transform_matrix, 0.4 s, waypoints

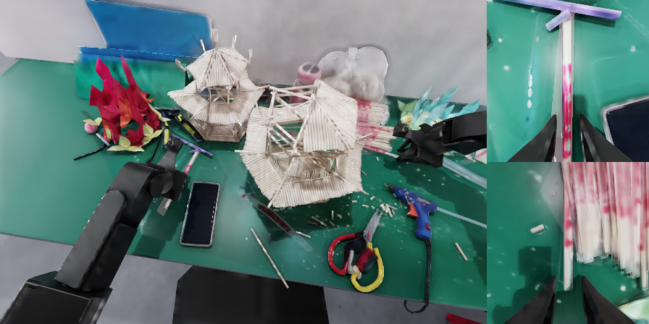R 544 -434 18, 26 16 -95, 91 -36 18, 27. L 465 199 14, 39 -15 -91, -35 -94 1, 25. Base. Camera 217 26 549, 50 0 -87, -1 -100 0
right matrix: 0.315 0.914 0.256 0.544 0.917 -0.362 0.164 -0.434 0.243 0.184 -0.953 0.018; gripper: 0.027
left matrix: 0.854 -0.345 0.389 0.465 -0.311 -0.939 -0.149 0.199 0.416 0.007 -0.909 0.014; gripper: 0.025
base: 0.000 0.000 0.000

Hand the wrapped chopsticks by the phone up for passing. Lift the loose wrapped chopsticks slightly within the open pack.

right matrix: 0.313 0.916 0.251 0.543 0.920 -0.358 0.159 -0.433 0.236 0.181 -0.955 0.013; gripper: 0.028
left matrix: 0.858 -0.347 0.378 0.465 -0.313 -0.938 -0.148 0.200 0.406 0.009 -0.914 0.011; gripper: 0.024
